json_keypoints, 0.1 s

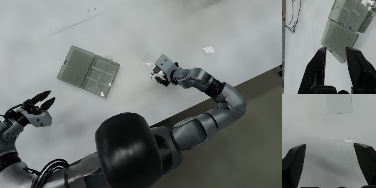R 233 -194 57, 47 23 -86, 40 -92 -2, 64. L 284 225 187, 43 -72 -55, -68 14 -72, 26. Camera 94 -35 846, 11 -5 -99, -39 -92 0
{"right": {"points": [177.6, -221.0, 159.8, 216.7, -155.5, 58.1, 250.2, -232.3, 56.1]}, "left": {"points": [232.4, 310.8, 252.6, 268.4, 228.2, 170.0, 299.9, 221.7, 203.3]}}

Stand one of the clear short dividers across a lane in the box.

{"right": {"points": [174.5, -231.0, 158.0, 214.1, -167.5, 55.3, 245.7, -245.3, 53.7]}, "left": {"points": [232.5, 311.0, 252.6, 268.6, 228.5, 169.9, 300.1, 221.9, 203.3]}}
